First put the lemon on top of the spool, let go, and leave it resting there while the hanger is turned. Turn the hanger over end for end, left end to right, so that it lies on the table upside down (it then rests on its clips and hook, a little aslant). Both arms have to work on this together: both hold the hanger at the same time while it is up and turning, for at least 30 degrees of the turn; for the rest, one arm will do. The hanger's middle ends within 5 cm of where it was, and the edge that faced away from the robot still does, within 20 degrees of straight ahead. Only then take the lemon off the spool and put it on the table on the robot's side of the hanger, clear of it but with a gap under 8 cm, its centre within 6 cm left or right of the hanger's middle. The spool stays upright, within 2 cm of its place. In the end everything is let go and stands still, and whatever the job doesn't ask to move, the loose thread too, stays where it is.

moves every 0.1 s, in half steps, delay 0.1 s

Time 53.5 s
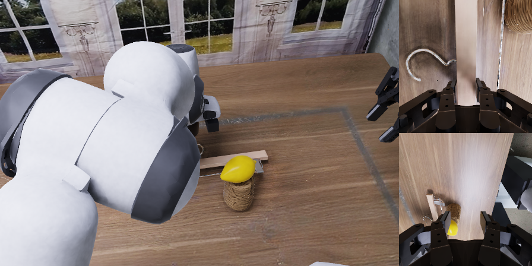C550 R586643372463593494516500401045e560552271 L493713398503598479517479404026e475583316

L506516515
L503512510
L499508508
L498502504
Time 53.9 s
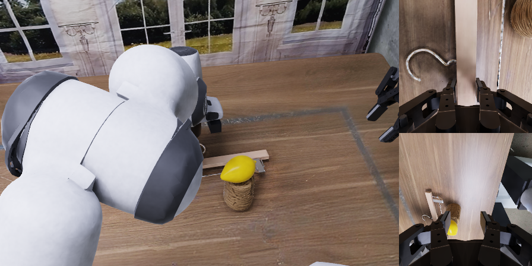C550 R586643372463593494516500401045e560552271 L495715400503598481518480404026e476584317

L496498502
L494498499
L496498498
L496498496
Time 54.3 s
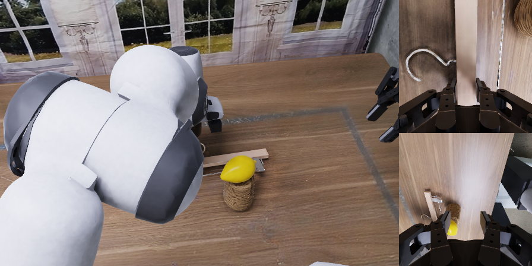C550 R586643372463593494516500401045e560552271 L495715401502598481518481404026e476585317

L498498496
L498498496
R502498504 L498498496
R502496504 L498498496
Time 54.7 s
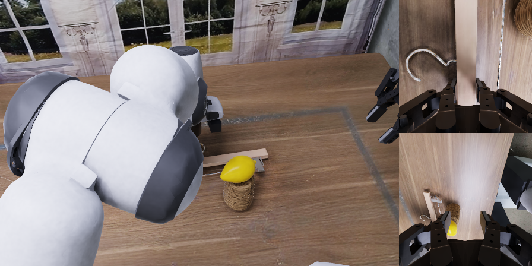C550 R586644372463593493517500401045e561551272 L494715401502598481518481404026e476585317

R502496504 L498498496
R502496504 L498498496498500500524
L498498496498500500524
L498498496498500500524
L500498496498500500518
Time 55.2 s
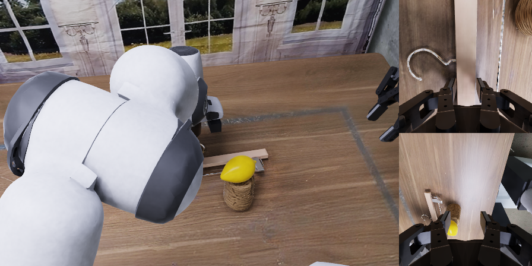C550 R587643373463593494516500401045e561551272 L494715401502598481518481403039e476585317

L500498496498500498505
L502498496
L502498498
L502498498
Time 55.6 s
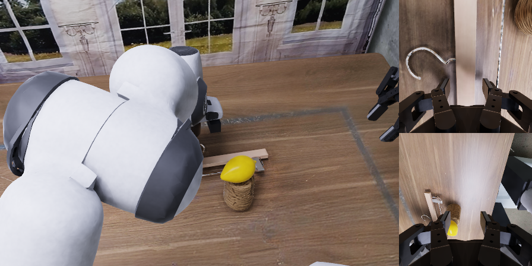C550 R587644373463593494516500401045e561551272 L494715401502598481518481404050e475584317

L504498498
L504498498
L502498498
hold
L502472504
L501446510
L500400516
L495364522
L491338523504496502500
L492330519507488505500
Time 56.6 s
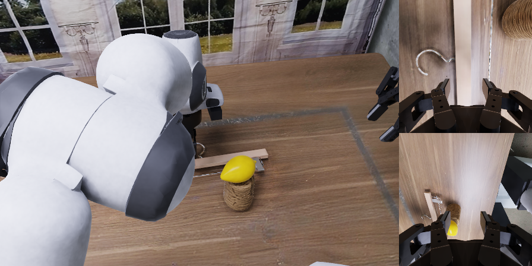C550 R587644373463593494516500401045e561551272 L495703402503598480518480404050e473580314

L495332507511480507500
L502340496515474510500
L532364466517472510500
L560388439517470510500
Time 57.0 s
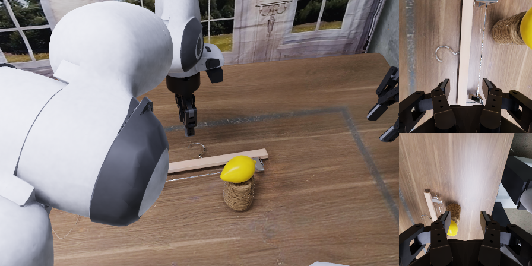C550 R587643373463593494517500401045e561551272 L495677406504599486527485405050e467570306

L574434418515474508500
L577470412513478508500
L570494420513480506500
L545508445511484505500
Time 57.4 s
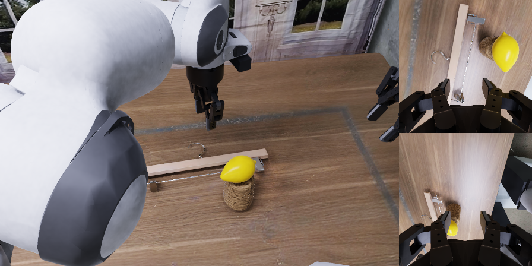C550 R587643373463593494517500401045e561551272 L507664396502600493540492408050e464562295

L542512449510486503500
L540510454510488503500
L544508455510488503500
L544504455510490503500
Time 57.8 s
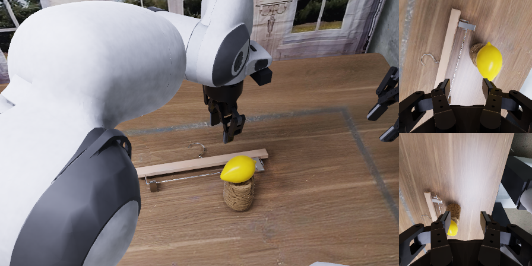C550 R587643373463593494517500401045e561551272 L515665388500600495546496411050e464560291

L535502462510492501500
L528502469508496501500
L519502476506498501500
L515502480
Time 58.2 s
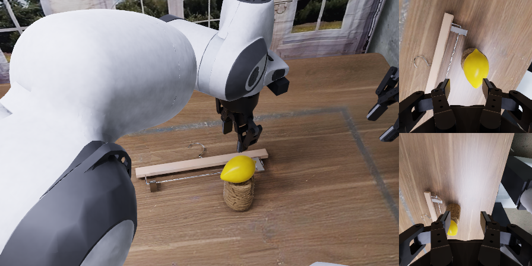C550 R587643373463593494517500401045e561551272 L521665383500600497549498413050e464559288

L514502484
L514504484506498501500
L514504484506498501500
L514504482506498501500
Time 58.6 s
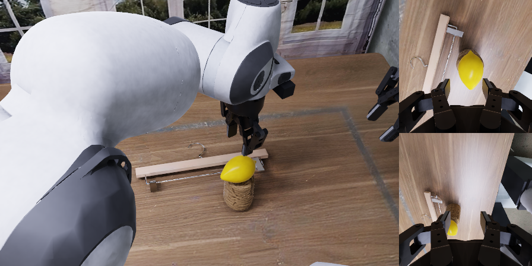C550 R587643373463593494517500401045e561551272 L523665381500600497549498413050e464559288

L512502483
L507502489
L503502492
L498502496
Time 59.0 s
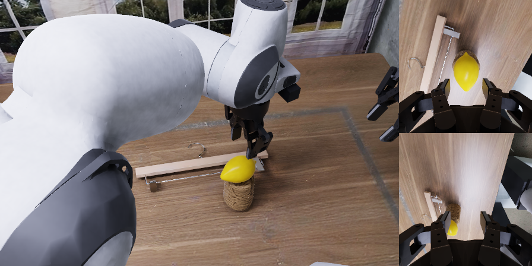C550 R587643373463593494517500401045e561551272 L525665379500600497549498413050e464559287

L498502496
L498502496
L498500496
L498500496
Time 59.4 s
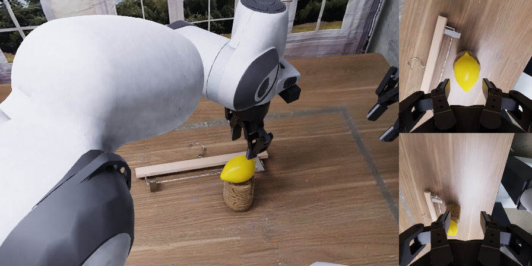C550 R587643373463593494517500401045e561551272 L525665379499600499549499413050e464559287

hold
hold
hold
hold
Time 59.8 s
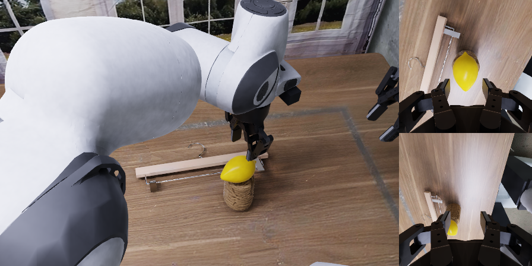C550 R587643373463593494517500401045e561551272 L525665378500600500549500413050e463558286

hold
hold
hold
L502526500500500500535
L500552500500500500535
